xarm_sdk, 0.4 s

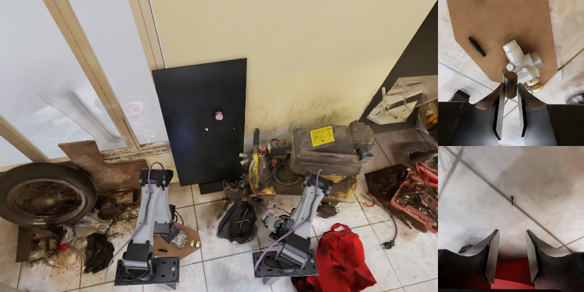R 159 -328 79, 10 15 -98, 79 -61 -1, 39. L 201 222 122, 21 20 -96, 71 -70 1, 18. Camera -148 -25 1443, 54 -1 -84, -5 -100 -2
right.set_servo_cartesian([159.2, -328.1, 78.8, -179.5, -10.4, 52.0])
right.set_gripper_position(381)
left.set_servo_cartesian([201.0, 221.6, 122.4, 179.4, -17.2, 45.7])
left.set_gripper_position(174)

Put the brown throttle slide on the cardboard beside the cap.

right.set_servo_cartesian([159.0, -328.0, 78.9, -179.5, -10.3, 52.0])
right.set_gripper_position(372)
left.set_servo_cartesian([223.1, 279.9, 110.3, 180.6, -17.2, 64.5])
left.set_gripper_position(0)
